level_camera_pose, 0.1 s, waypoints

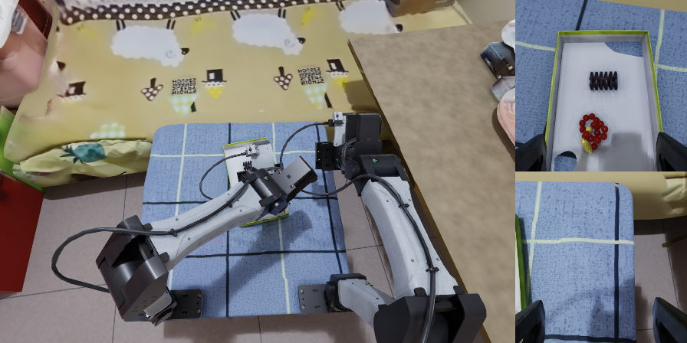R 206 609 362, -5 78 63, 100 0 8, 71. L 9 644 312, -18 71 68, 97 1 25, 70. Camera 865, 1 90 44, 100 -2 0
R551652340495578563600500508071 L502661328482571568597501525070

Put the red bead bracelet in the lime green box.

done
